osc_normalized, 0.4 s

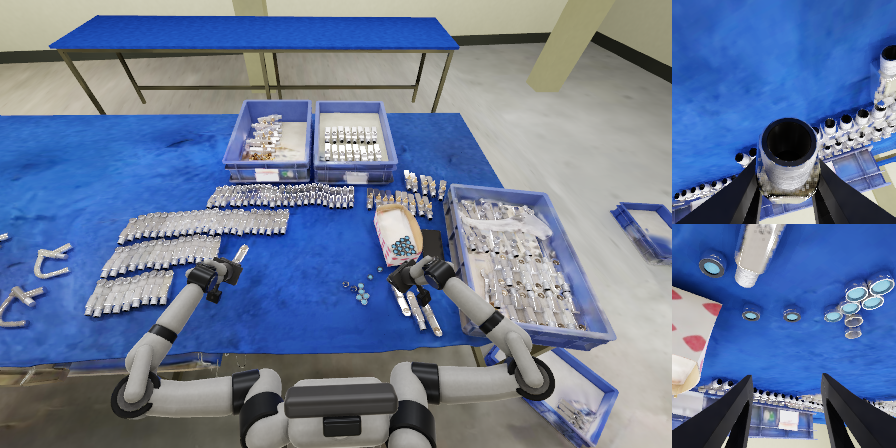R 409 -214 133, 44 31 -84, -64 77 -5, 43. L 478 359 105, 63 0 -78, 31 91 25, 28. Camera -69 18 1013, 63 -3 -77, -4 -100 2

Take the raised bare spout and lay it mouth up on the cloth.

[-0.179, -0.253, -0.107, 0.040, 0.163, -0.194, 0.01, -0.094, 0.248, -0.062, -0.130, 0.077, 0.233, 1.00]
